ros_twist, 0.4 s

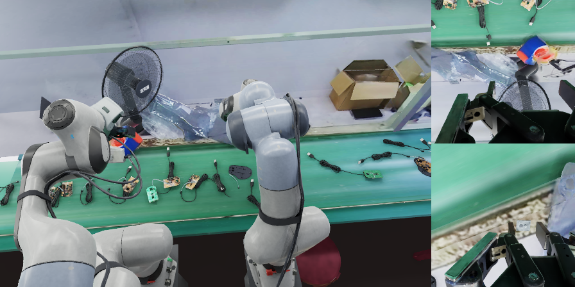R 605 -212 24, -2 1 -100, 36 93 0, 36. L 352 288 404, 47 1 -88, 1 100 1, 88. Camera -194 -30 1113, 56 -2 -82, -7 -100 -3

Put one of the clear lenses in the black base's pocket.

right_twist: {linear: {x: 0.000, y: 0.000, z: -0.002}, angular: {x: 0.00, y: 0.00, z: 0.00}}
right_gripper: {position: 0.036}
left_twist: {linear: {x: 0.000, y: 0.000, z: 0.000}, angular: {x: 0.00, y: 0.00, z: 0.00}}
left_gripper: {position: 0.088}
